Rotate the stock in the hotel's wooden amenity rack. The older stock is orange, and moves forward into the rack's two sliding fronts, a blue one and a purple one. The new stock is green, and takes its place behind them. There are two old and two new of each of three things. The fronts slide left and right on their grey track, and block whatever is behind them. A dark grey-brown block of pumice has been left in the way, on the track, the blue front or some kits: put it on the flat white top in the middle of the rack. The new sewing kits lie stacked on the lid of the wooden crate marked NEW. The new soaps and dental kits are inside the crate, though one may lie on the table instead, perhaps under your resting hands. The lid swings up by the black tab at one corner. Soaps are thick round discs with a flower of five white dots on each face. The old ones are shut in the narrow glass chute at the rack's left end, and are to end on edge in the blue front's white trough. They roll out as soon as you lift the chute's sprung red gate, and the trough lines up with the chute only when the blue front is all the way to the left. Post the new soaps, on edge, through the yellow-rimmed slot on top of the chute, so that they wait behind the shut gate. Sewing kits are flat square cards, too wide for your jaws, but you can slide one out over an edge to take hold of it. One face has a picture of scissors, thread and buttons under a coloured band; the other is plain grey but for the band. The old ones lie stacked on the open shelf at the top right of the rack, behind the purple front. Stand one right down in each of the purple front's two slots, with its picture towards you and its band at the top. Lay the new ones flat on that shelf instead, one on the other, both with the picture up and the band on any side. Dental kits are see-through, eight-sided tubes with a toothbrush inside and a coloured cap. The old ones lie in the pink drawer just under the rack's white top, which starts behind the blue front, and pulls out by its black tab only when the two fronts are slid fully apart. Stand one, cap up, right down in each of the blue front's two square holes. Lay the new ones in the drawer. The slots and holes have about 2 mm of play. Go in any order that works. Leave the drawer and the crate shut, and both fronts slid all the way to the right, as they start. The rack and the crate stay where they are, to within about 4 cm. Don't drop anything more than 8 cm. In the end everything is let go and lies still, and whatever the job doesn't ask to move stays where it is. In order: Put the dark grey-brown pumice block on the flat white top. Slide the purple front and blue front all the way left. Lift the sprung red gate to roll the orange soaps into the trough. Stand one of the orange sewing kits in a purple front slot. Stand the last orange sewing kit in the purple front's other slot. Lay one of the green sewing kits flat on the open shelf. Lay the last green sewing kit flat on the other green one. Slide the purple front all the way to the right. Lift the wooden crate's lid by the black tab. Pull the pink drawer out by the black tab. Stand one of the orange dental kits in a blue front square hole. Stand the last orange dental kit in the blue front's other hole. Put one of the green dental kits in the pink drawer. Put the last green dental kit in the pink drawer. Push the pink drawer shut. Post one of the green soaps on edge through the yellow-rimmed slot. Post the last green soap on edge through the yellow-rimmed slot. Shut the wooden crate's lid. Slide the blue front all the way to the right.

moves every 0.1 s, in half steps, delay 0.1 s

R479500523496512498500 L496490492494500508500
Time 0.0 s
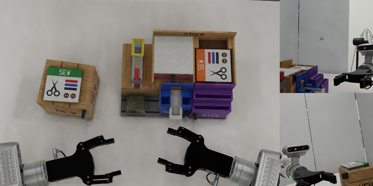C574 R518698278405500530530512595062e579655227 L494697271597501525525497403062e437657223

R458500544492526496500 L489480484489500519500
R445494533494524500500 L497482478491500514500
R446488545490530502500e501514388 L503494486496500506500
R445486557488536503500e503506402 L504500496e489500478
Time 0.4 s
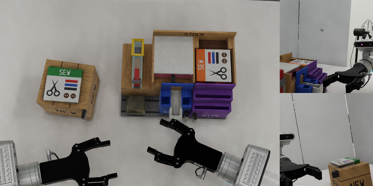C574 R512699285409506541542513590062e572659215 L492694270596512524525494403062e443660215

R460494544490532502500 Le479498481
R472504541488530497500 L490500502
R466508548484532491500 L494502500
R468508540481532489500
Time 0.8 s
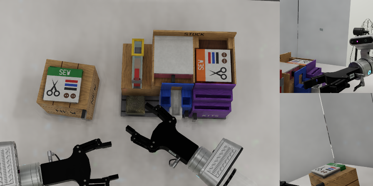C574 R502698294420511559560519578062e572659201 L492694269596512524525494403062e441660212

R481514531479532487500
R493520518475528483500 Le479496487
R500520510475524481500e628478588 Le475496485
R514524505477520475500e646460669 L490502502
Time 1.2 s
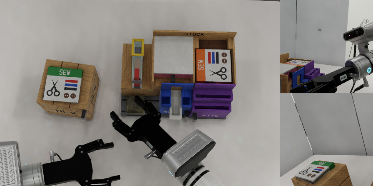C574 R496700299435528571576527559062e575658199 L493694269596512524524494403062e440659211

R526534503471520473500e592456676
R528544497465520470500e529464645 L504500498
R520538495465520474500
R506522494469518481500 Le479496489
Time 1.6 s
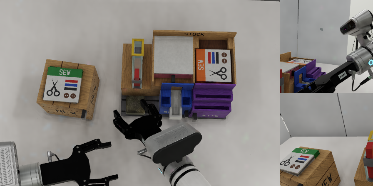C574 R499705300452552571587523543062e589652225 L492694269596512524525494403062e438659211

R498518492471518483500 Le477494487
R498518494471518481500 L494500502
R496516492469518481500e429484561
R498516492469518483500e429476563
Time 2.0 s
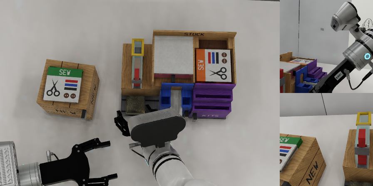C574 R501710299470572563595517525062e578651236 L492694269596513525525494404062e436659209

R498516492471518483500
R498516492473516483500 Le480494491
R492512490475512487500e442466545 Le478494491
R494510492479510489500e456460544 L492500502
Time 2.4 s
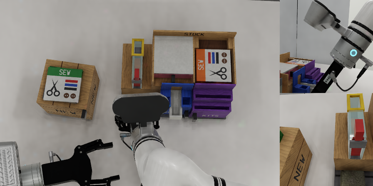C574 R502714297487586549599509509062e564647246 L492694269596512524525493403062e435658209

R498506498483508489500
R500508498483510489500 L504500498
R496510492481510489500
R496506492488506493500e469462527
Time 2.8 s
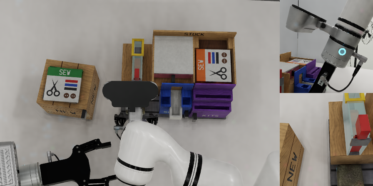C574 R503717297499593537600501500062e555640252 L492694269596512524525494403062e433658208

R494500496e491474520 Le482494495
R500498506 Le484494495
R504500504 L494502502
R500500502
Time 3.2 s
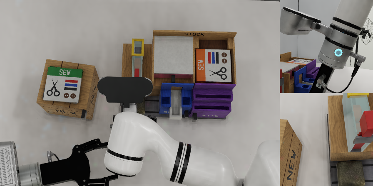C574 R502717296501594534600499499062e552636255 L492694269596513524525494403062e432657208

L504500498
L504500498
hold
hold
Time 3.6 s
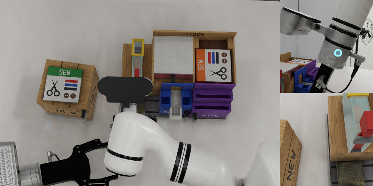C574 R502717296501594534600499499062e552636255 L492694269596512524525494403062e431657208

hold
R501490528500498500500
R501482558500496502500
R501482556
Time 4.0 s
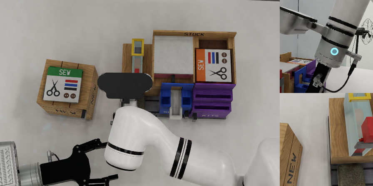C574 R502716300501594533600499500062e551635256 L492694269596512524525494403062e431657208

R499512528e497478516
R496538510e492488506
R500542510
R496540508
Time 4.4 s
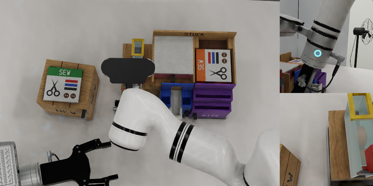C574 R503720307500594534600500500062e550631258 L492694269596512524525494403062e431657208

R494524498498496500460
R496508496500496500460
R498500498500498500460
R500502498500500500460
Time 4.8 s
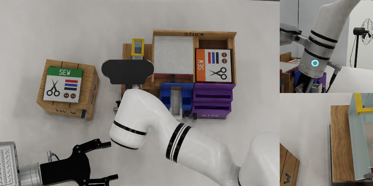C574 R502723307499594534600500502047e549632257 L492694269596512524525494403062e431657208

R500502498500500500460
R500500498500500500460
R502468492
R501434484
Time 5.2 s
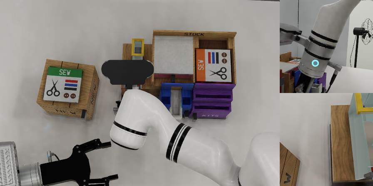C574 R502722306499594534600500502047e550632258 L492694269596512524525494403062e431657208

R506416460496502502490e533464530
R509414434494504502490e533464528
R517414435496498500490
R518416447496496500490
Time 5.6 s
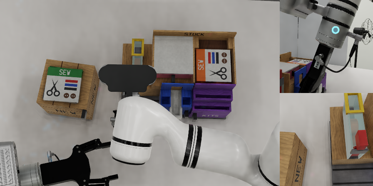C574 R502706295498595531600502501047e556626263 L492694269596512524525494403062e431657208

R529418479498488500490
R536418504498478502490
R552426544502472502490
R559436565502468502490
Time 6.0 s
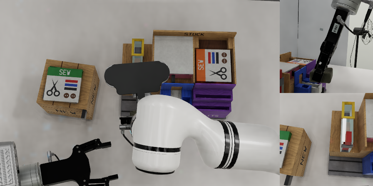C574 R507689292492596528599503515047e564620266 L492694269596512524525494403062e431657208

R549460574502474502490
R537480572504482500490
R529492559502484500490
R523504561502486502490
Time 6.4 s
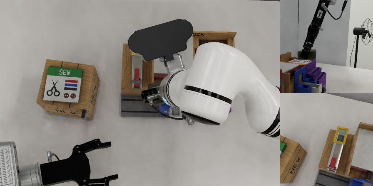C574 R516682307487595527593503536047e575614267 L492694269596512524525494403062e431657208

R519514565504490500490
R517518563504490500490
R510514546502492500490
R508512536502494500490
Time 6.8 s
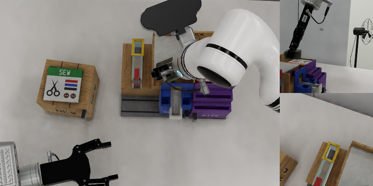C574 R520685318485595528591502542047e577613267 L492694269596512524525494403062e431657208

R504512534502492500490
R503512532502494500490
R501508524502494500490
R499506518
